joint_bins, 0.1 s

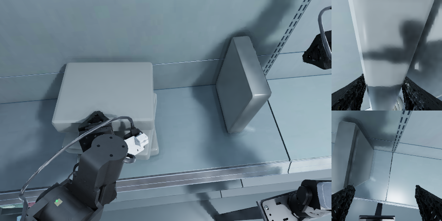R joints -14 77 99 -83 -7 -13, 280 -358 313, 48 1 -88, 0 -100 -1, 94. L joints -48 61 37 -9 -45 70, 290 162 197, 92 2 -40, -40 8 -91, 55. Camera 43 60 677, 45 -11 -89, -24 -97 0

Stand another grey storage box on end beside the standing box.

128 128 128 128 128 128 255 125 129 131 126 129 120 55
